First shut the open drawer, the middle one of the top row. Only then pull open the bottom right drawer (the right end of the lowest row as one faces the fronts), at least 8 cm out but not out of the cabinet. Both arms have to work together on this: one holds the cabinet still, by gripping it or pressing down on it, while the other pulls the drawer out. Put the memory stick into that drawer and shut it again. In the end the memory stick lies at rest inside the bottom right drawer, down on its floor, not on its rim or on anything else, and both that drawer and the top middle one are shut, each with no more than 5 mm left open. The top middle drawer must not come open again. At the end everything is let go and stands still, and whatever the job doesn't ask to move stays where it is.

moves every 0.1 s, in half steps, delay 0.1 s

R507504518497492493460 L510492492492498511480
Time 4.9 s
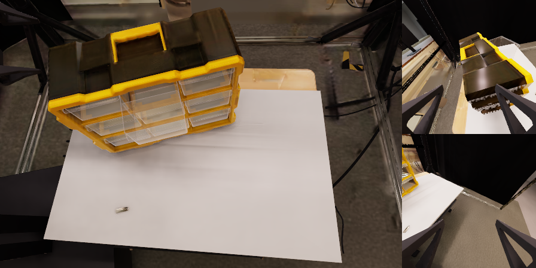C569 R442592192591538519530473408099e383602115 L414590338592534517507530405100e331601387

R514506535494486487460 L521484484484496521480
R521522551488480486460 L536468472482498521491
R522528569487474481467 L537474476479496525500e535408476
R521532571487474481483 L534480484483492525500
R521532573485472483495 L536488482483492525500
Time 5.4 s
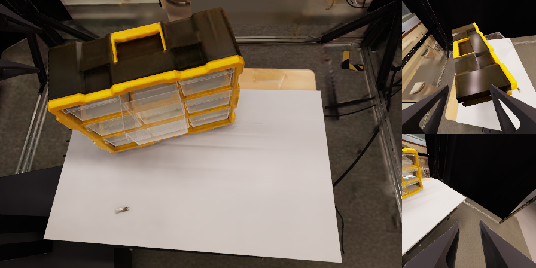C569 R447592202593523530537461416034e388603117 L418587333583554513505517402079e341590385

R524530570487472483500 L539506475480494531500
R528528566487474481500 L539504479481492527500
R536528560489478482500 L534508480483492523500
R537528562489478484500 L532512483486494522500
R537528562489478484500 L520506490492498513500
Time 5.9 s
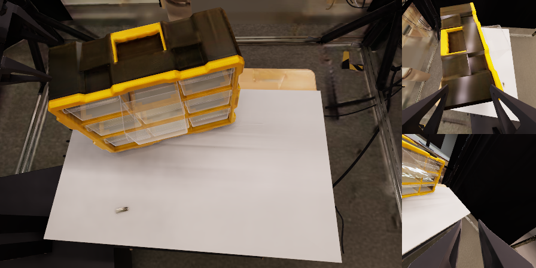C569 R451597221585508552546441433031e396606122 L425589328567574506507502400079e349578379

R538524560489478482500 L513498498e492472488
R540526558487478481500 L504500501e481470490
R542526559489480482500 L503492507
R542526559489480482500 L504496503
R539528562487478481500 L504502503
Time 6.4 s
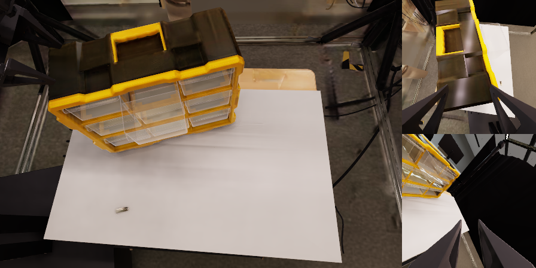C569 R457601239569497572544423454031e407608129 L426589326564576505507500400079e348573377

R542526559489480482500 L506502503e483476491
R544524559489480482500 Le480470488
R544526561487478481500 L497490504
R544524561490480480500 L501494496
R546518559490480478500 L501500496
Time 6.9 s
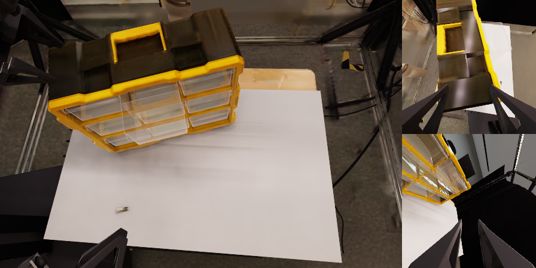C569 R463605254551493586536411472031e417609138 L427590327564577505508500400079e346570376

R541516563488478479500 Le482474488
R546512561488482477500 Le478472488
R544504561491480474500 L499494504
R542508561490480478500
R543510553490484480500
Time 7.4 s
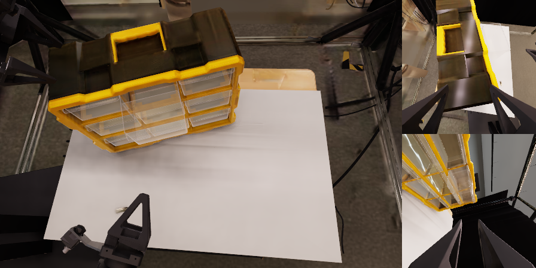C569 R469610270527494596520403488031e427608152 L427589327564576505508500400079e344567374

R534502537493490484500 L500504500
R531500528496494489500 Le486480489
R523500527496492487500 Le484480489
R521500528496492489500 L499492504
R518496526496494491500
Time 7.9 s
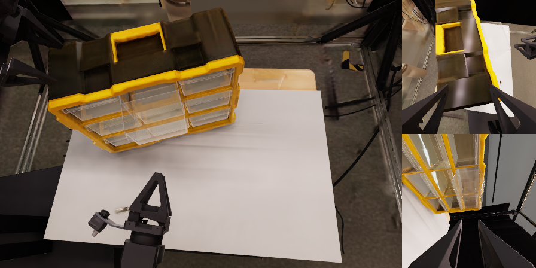C569 R474613279514498599509400497031e432607162 L427590327564577505508500400079e342565374

R517492515498498491500
R514492513499498494500
R512496514499496494500
R511496518498496491500
R513494519497496493500
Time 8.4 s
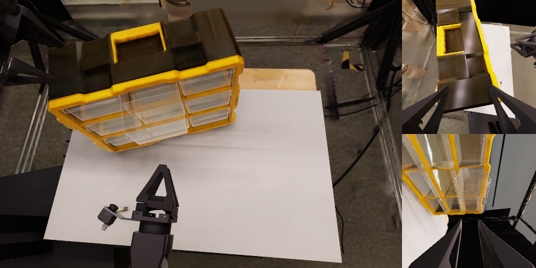C569 R476614283510500600504400500031e434605167 L427590327564576505508500400079e342565373

R512492514499496494500
R511490508
R507492505
R506492503
R504492503
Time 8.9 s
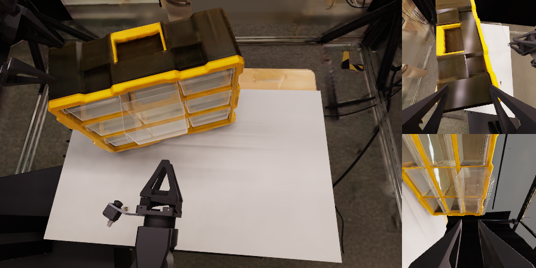C569 R477614285507501600501400501031e435605170 L427590327564576505508500400079e342565373

R503492505
R503492505
R501494504
R500496502
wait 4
R496500524 L500512502
R489500547 L501524504
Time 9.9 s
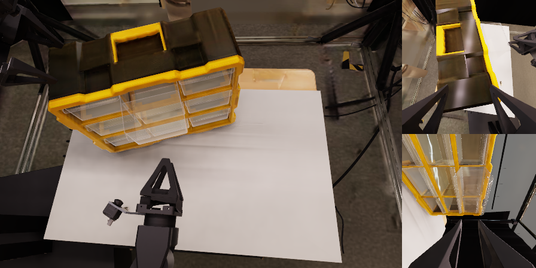C569 R477613285508501600500400501031e435604171 L427589327565576505508500400079e342565373

R479502569 L499532504
R478500575 L495540505
R487500557500502500500 L493536505
R490500555 L495532505
R487500559 L495532505
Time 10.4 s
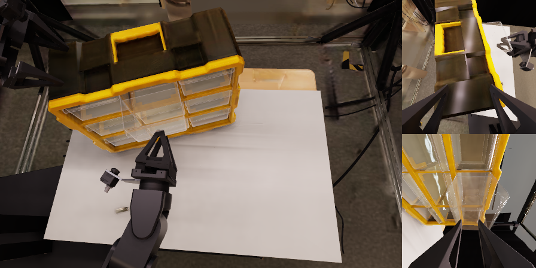C569 R473614301508501600500400501031e438604183 L428593327565575505508500400079e342566374

R485500560 L495530505
R484500554 L495524503
R488498543 L495516503
R489498539 L493514503
R490498533 L495514503
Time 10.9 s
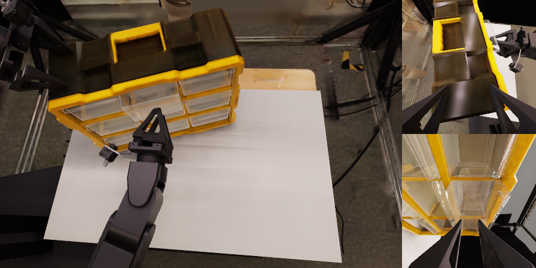C569 R471614313509501600500400501031e440604193 L428596328565576505508500400079e343568375

R491498527 L496514501
R492498521 L495514503
R492498519 L496512501
R495498517 L496512501
R493498517 L496512501
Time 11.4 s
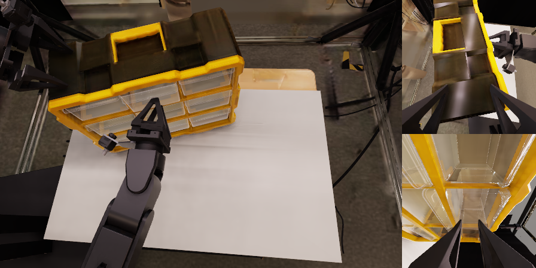C569 R470614319509501600500400501031e440604198 L428596328566575505508499400080e342568375

R495498517 L496512501
R494498513 L496512501
R497498507 L496512501
R498498502 L496512501
L496512501
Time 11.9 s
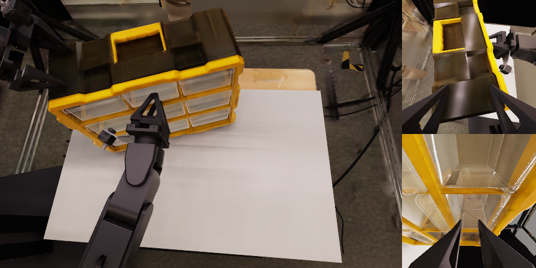C569 R469614321509501600500400501031e440604200 L428596328566575505508499400080e342568375

L496512501
L496512501
L496512501
L496512501
L496512501
L496512501
L496512501
L496512501
L496512501
L496512501
R508504481 L496514501
R515510462 L496518501
R530534457 L496518501
R549560454 L496520501
R540566471 L498522502
R545582486495504505500 L498520502
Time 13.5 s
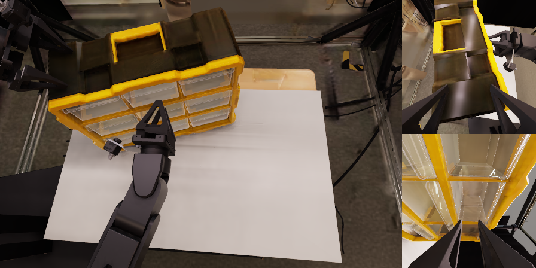C569 R472616317506499600498400499031e440605198 L428596328567574505508499400080e342568375

R545582496 L498522502501502506500
R550586503497506504500 L498522502501502506500
R541592512497504504500 L498522502501500506500
R543592510497504504500 L498520502501500506500
R546588504495504503500 L496520501501500506500
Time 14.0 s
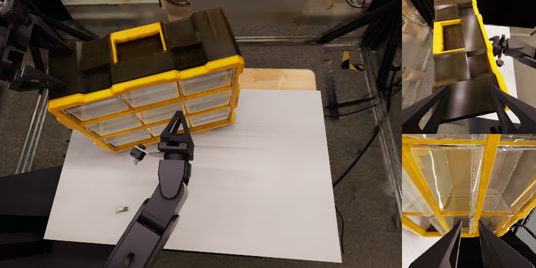C569 R481630318506498600499400498031e440613204 L428596328567574504507499400080e342569376

R543580500495504503500 L496522501501500506500
R537568497495506503500 L498522502501500506500
R529560497497506504500 L496522501501500506500
R521552496 L496522501501500506500
R515548497 L496520501501500506500
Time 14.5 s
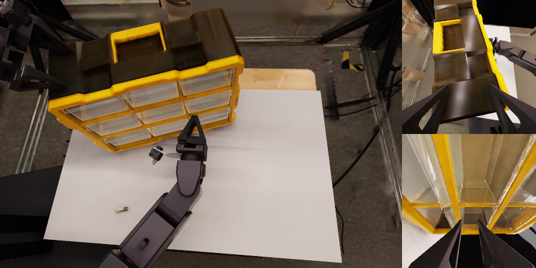C569 R488641320507499600499400499031e439620213 L428596328567574504507499400080e342569376

R513544496 L496522501501500506500
R511542496 L498522502501500506500
R511544496 L498522502501500506500
R509544498 L496520501501500506500
R509544498 L496522501501500506500
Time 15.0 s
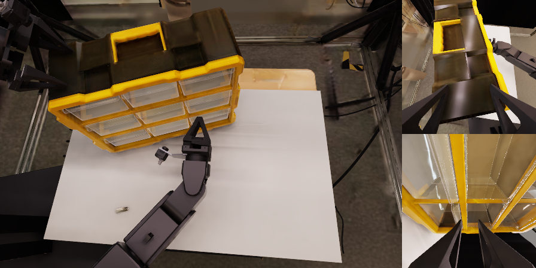C569 R491644321508499600499400499031e438622217 L428596328567574504507499400080e342569376

R507538495 L498522502501500506500
R505534493 L496522501501500506500
R503530493 L496522501501500506500
R499528494 L496522501501500506500
R497528495 L498520502501500506500
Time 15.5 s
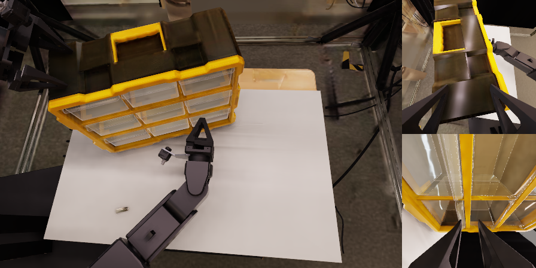C569 R492646321508499600499400499031e437623219 L428596328567574504507499400080e342569376

R497528495 L498522502501500506500
R494528497 L498522502501500506500
R497524495 L496522501501500506500
R499512496 L496522501501500506500
L498522502501500506500
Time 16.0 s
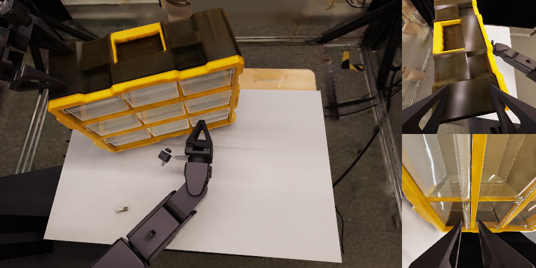C569 R492650321508500600500400500031e437625220 L428596328567574504507499400080e342569376

L498522502501500506500
L496522501501500506500
L496522501501500506500
L496522501501500506500
R501504506 L498520502501500506500
R500508512 L498520502501500506500
R500508512 L498522502501500506500
R493508517 L498522502501500506500
R494504519 L496522501501500508500
R497502518 L496522501501500508500
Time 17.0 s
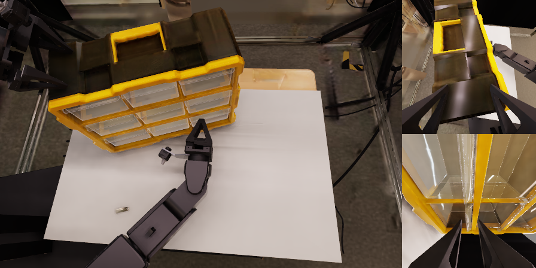C569 R492650322508500600500400500031e437625221 L428596328567574504507499400080e342569376

R497504516 L498520502501500506500
R495504513 L498520502501500506500
R499504508 L498520502501500506500
R499504506 L498520502501500506500
R499504506 L498522502501500506500
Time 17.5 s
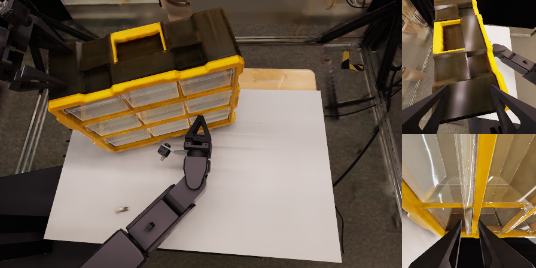C569 R491650324508500600500400500031e436625224 L428596328567574504507499400080e342569376

R499504506 L498522502501500506500
R497502506 L496522501501500506500
R497502506 L496522501501500506500
R497502504 L498520502501500506500
L498522502501500508500
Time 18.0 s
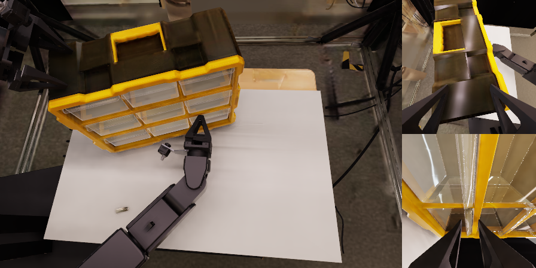C569 R491651325508500600500400500031e436625224 L428596328567574504507499400080e342569376

L498522502501500506500
L498520502501500506500
L498520502501500506500
L498522502501500506500
L498522502501500508500
R500502500500500500469 L498522502501500508500
R500504500500500500469 L498520502501500506500
R502506490498500500483 L498522502501500506500
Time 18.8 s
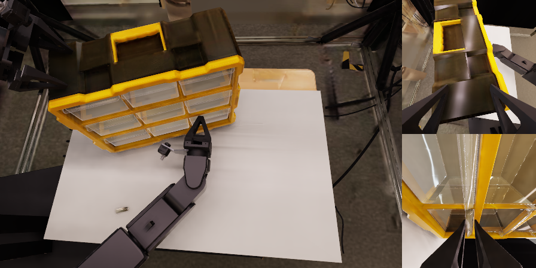C569 R491651325508500600500400500014e436626224 L428596328567574504507500400080e342569376

R506504481500500500489 L498522502501500506500
R507504463500498500489 L498522502501500508500
R515506442498500500489 L496520501501500506500
R519504422 L498520502501500506500
R519504420 L498520502501500506500
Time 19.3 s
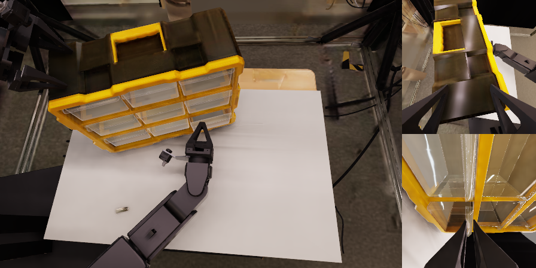C569 R492651319508500600500400500012e437626219 L428596328567574504507500400080e342569376

R516504438 L498520502501500506500
R511504449 L498520502501500506500
R508504455 L498520502501500506500
R513504450 L498520502501500506500
R510504455 L498522502501500506500
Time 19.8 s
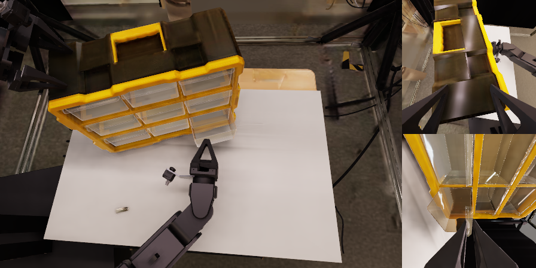C569 R495651307508499600500400499012e439625209 L428596328567574504507500400080e342569376

R508504469 L498522502501500506500
R507504471 L498520502501500506500
R507504473 L498520502501500506500
R508504469 L498520502501500506500
R508504469 L498522502501500508500
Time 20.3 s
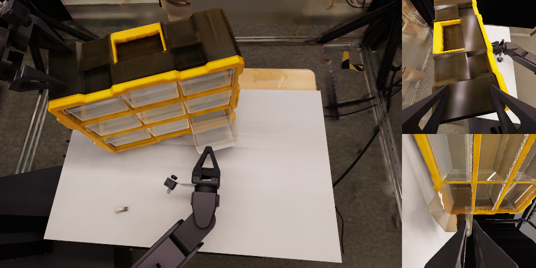C569 R496651303508499600500400499012e439625205 L428596328567574504507500400080e342569376

R507504471 L498522502501500506500
R507504473 L498520502501500506500
R506504477 L498520502501500506500
R505506483 L498522502501500506500
R505504485 L498520502501500506500
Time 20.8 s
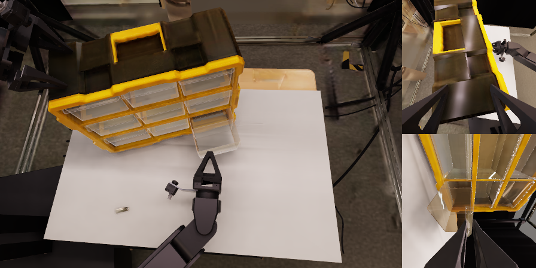C569 R497651300508499600500400499012e440625202 L428596328567574504507500400080e342569376

R503504486 L498520502501500506500
R503504486 L498520502501500506500
R503504486 L498522502501500506500
R502504490 L498522502501500506500
R501504496 L498520502501500506500
R500504498 L498520502501500506500
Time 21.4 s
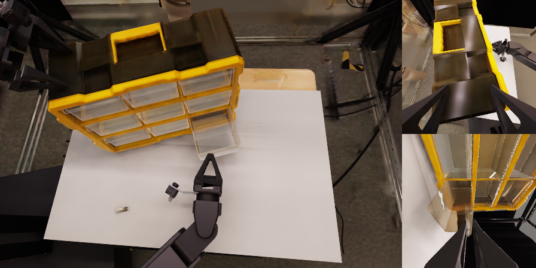C569 R497651298508500600500400500012e440625201 L428596328567574504507500400080e342569376

R500504498 L498520502501500506500
R500504498 L498520502501500506500
L498522502501500506500
L498520502501500506500
L498522502501500506500
L498522502501500506500
L498522502501500508500
L498520502501500506500
L498520502501500506500
R500502500500500500523 L498520502501500506500
R500502500500500500523 L498520502501500506500
R500500498502500500518 L498520502501500506500
R502488502 L498520502501500506500
R501488506 L498520502501500506500
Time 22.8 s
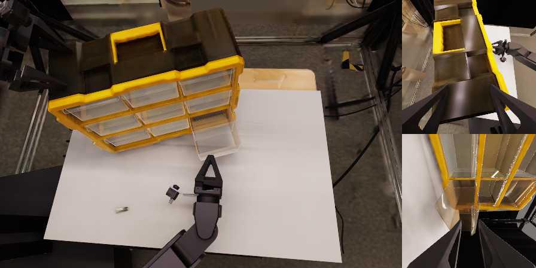C569 R497653297508502600500400502033e440625201 L428596328567574504507500400080e342569376

R499488508 L498520502501500506500
R497492506 L498520502501500506500
R497490475500500500500 L498520502501500506500
R494486446498500500500 L498522502501500506500
R477484437482496499500 L498522502501500506500
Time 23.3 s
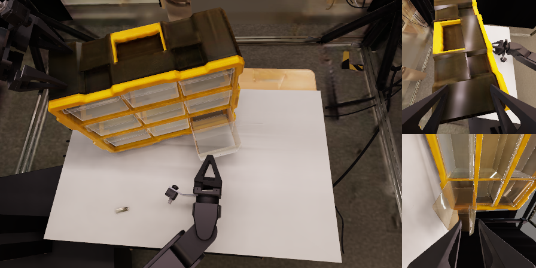C569 R497652295508501600500400501033e440623198 L428596328567574504507500400080e342569376

R465484447468494496500 L498520502501500506500
R443466479465488491500 L498520502501500506500
R433466498465486491500 L498522502501500506500
R429480497464486495500 L498522502501500506500
R435486488464488495500 L498520502501500506500
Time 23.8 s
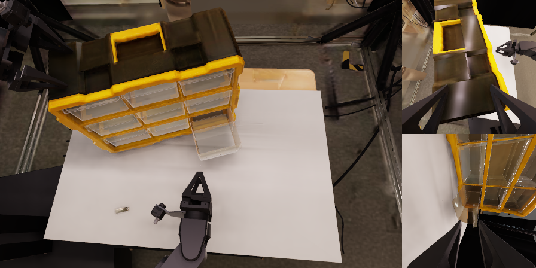C569 R489651285506529595499404529033e439609184 L428596328567574504507500400080e342569376

R445484480463490493500 L498522502501500508500
R446480482462490495500 L498522502501500506500
R444480485465490493500 L498520502501500506500
R444484485465490493500 L498520502501500506500
R442490483462490495500 L498520502501500506500
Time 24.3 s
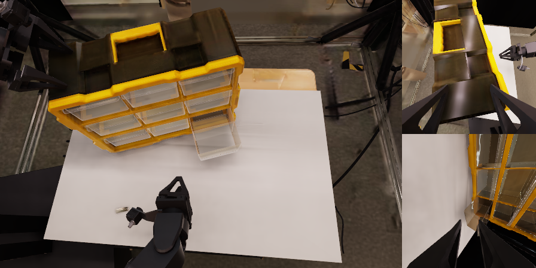C569 R476651280502559581495419559033e436592182 L428596328567574504507500400080e342569376

R444486485462490495500 L498520502501500506500
R439486491462488495500 L498522502501500506500
R436488494462486495500 L498520502501500506500
R434496492462488495500 L498520502501500506500
R437500488462490495500 L498520502501500506500
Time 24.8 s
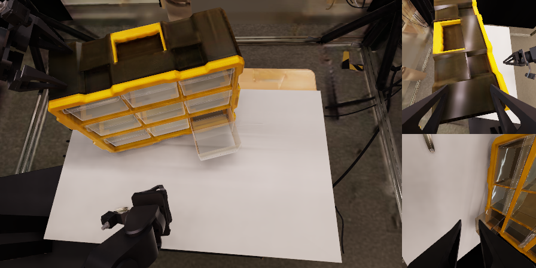C569 R465650274500583556490444582033e432577187 L428596328567574504507500400080e342569376

R432508485462488497500e485462538 L498520502501500506500
R432512485462488497500e486470540 L498522502501500506500
R431516489464488495500 L498520502501500506500
R434512492467488494500 L498520502501500506500
R452506495476490498500 L498520502501500506500
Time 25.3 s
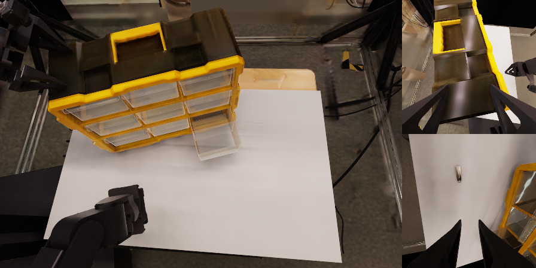C569 R450655269499597526484474595033e429569196 L428596328567574504507500400080e342569376

R463508489480494498500e498496522 L498520502501500506500
R470510486480498496500e501502516 L498520502501500506500
R463510501488492500500 L498520502501500506500
R464516499487492502500 L498520502501500506500
R472512495490494500500 L498520502501500506500
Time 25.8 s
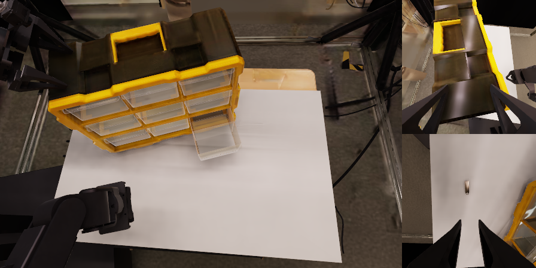C569 R443657267501599510481490598033e427567202 L428596328567574504507500400080e342569376

R477510494490496500500 L498520502501500506500
R479508494490498500500 L498520502501500506500
R478508498490496500500e503508515 L498520502501500506500
R479508494490496500500e504508511 L498520502501500506500
R478510500494494501500 L498522502501500506500
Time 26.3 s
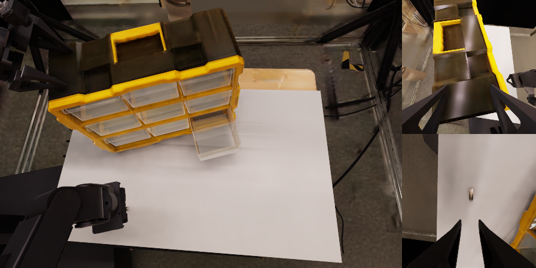C569 R440658265501600502481498598033e427567206 L428596328567574504507500400080e342569376

R484508499494496501500 L498522502501500506500
R487504502 L498520502501500506500
R492504501 L498520502501500506500
R494502501 L498520502501500506500
R494502501 L498520502501500506500
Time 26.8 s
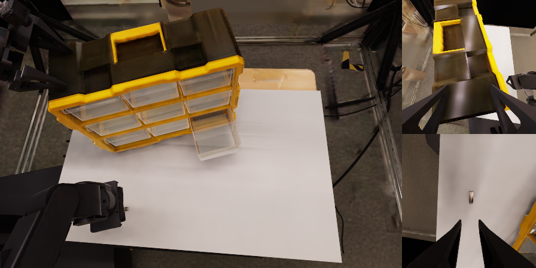C569 R438659265501600500479500598033e428568207 L428596328567574504507500400080e342569376

R494502501 L498520502501500506500
R494502499 L498520502501500506500
R496502499 L498520502501500506500
L498520502501500506500
L498522502501500506500
L498520502501500506500
L498520502501500508500
L498520502501500506500
R492524499500496500500 L498520502501500506500
R486548499500494500500 L498520502501500506500
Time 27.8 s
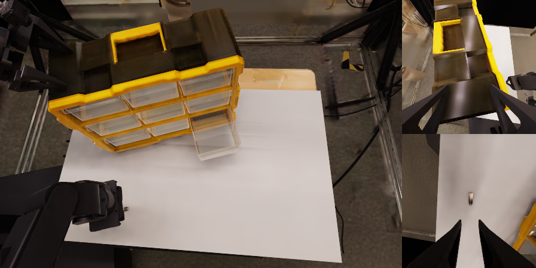C569 R437660266502600500478501598033e428569208 L428596328567574504507500400080e342569376

R482544499 L498520502501500506500
R484540497 L498520502501500506500
R496532499500498498500 L498520502501500506500
R494530499 L498520502501500506500
R494528497 L498520502501500506500
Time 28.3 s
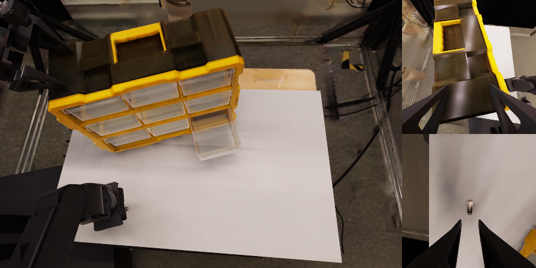C569 R435669266501600500476501597033e431575209 L428596328567574504507500400080e342569376

R498524500e513528496 L498520502501500506500
R500524498e513530494 L498522502501500506500
R500514502 L498520502501500506500
R506506501 L498520502501500506500
R508506501 L498520502501500506500
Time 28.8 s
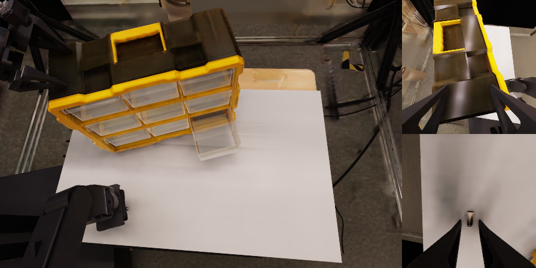C569 R433675265500600499475501597033e433580209 L428596328567574504507500400080e342569376

R508508499 L498520502501500506500
R506512499 L498522502501500506500
R508514499 L498522502501500506500
R508510499 L498520502501500506500
R506510499 L498520502501500506500
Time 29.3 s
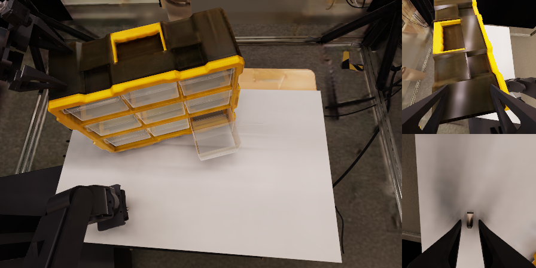C569 R433676265500600499475501597033e434582209 L428596328567574504507500400080e342569376

R506510499e508516491 L498520502501500506500
R506510499 L498522502501500506500
R506510499 L498522502501500506500
R506510501 L498520502501500506500
R506510501 L498520502501500506500
R506510501 L498520502501500506500
R506510501 L498520502501500506500
R506510501 L498520502501500506500
R506510501 L498522502501500506500
R506510499 L498520502501500506500
R506510499 L498520502501500506500
R506510501 L498522502501500506500
R506510501502500500467 L498520502501500506500
